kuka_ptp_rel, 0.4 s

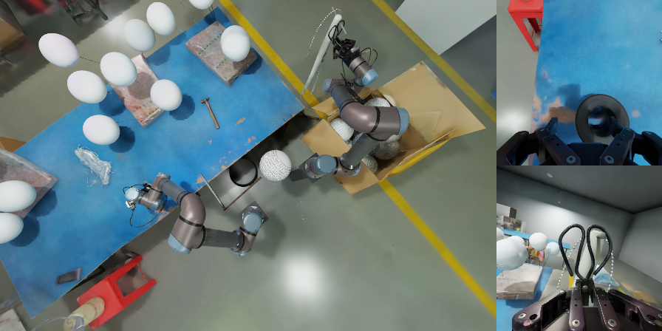R joints -132 -111 -109 30 123 161, 520 -732 468, 98 -15 -15, -11 -96 25, 17. L joints 118 -50 86 -135 -76 125, 548 801 118, 2 28 -96, 100 -9 0, 88. Camera 134 157 1486, 12 -5 -99, -61 -79 -4

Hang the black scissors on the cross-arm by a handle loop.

R: PTP_REL {A1 -0.03, A2 -0.09, A3 0.16, A4 -0.07, A5 0.16, A6 -0.03}
R: GRIP(0.3)
L: GRIP(87.1)
